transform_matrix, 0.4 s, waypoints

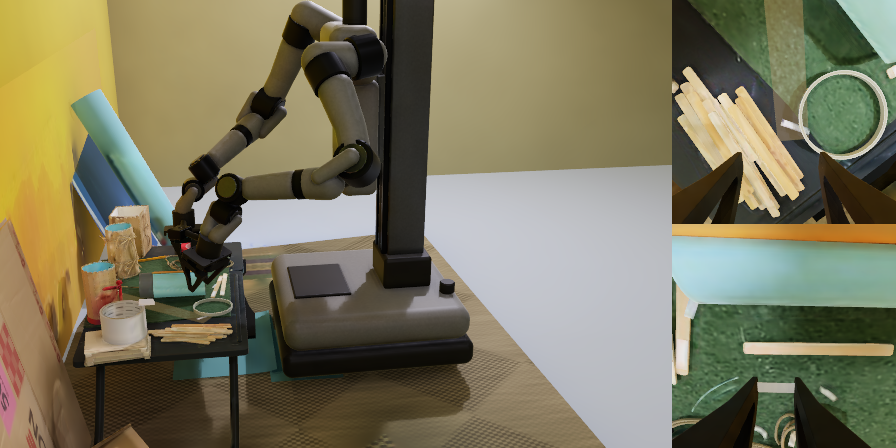R 470 -8 62, 0 13 -99, 100 1 0, 22. L 432 227 101, 27 -22 -94, -65 -76 -1, 49. Base. Camera 367 1828 820, -15 -93 -34, -99 16 0
right matrix: -0.006 1.000 -0.001 0.470 0.991 0.006 0.134 -0.008 0.134 0.000 -0.991 0.062; gripper: 0.022
left matrix: 0.707 -0.653 0.272 0.432 -0.615 -0.758 -0.219 0.227 0.348 -0.012 -0.937 0.101; gripper: 0.049
base: 0.000 0.000 0.000

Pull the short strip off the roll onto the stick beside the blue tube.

right matrix: -0.006 1.000 -0.002 0.470 0.991 0.006 0.134 -0.008 0.134 -0.001 -0.991 0.062; gripper: 0.018
left matrix: 0.707 -0.652 0.273 0.432 -0.615 -0.758 -0.217 0.233 0.349 -0.015 -0.937 0.112; gripper: 0.050
